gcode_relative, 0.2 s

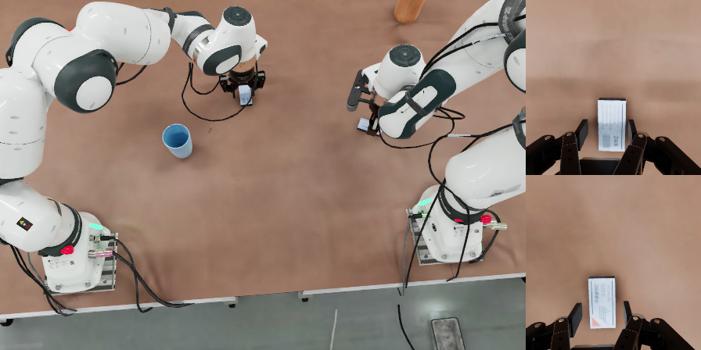R 281 -368 31, 1 -2 -100, 90 -43 2, 58. L 428 25 20, -1 1 -100, 5 -100 -1, 58. Camera -277 4 1184, 34 -2 -94, -8 -100 -1

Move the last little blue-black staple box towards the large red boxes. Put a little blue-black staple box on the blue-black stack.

T1 G91 G1 X0.5 Y-0.5 Z-1.8 A0.1 B-0.1 C-0.1 S58.3
T2 G91 G1 X0.1 Y-0.1 Z-1.2 A0.0 B0.0 C0.0 S58.0
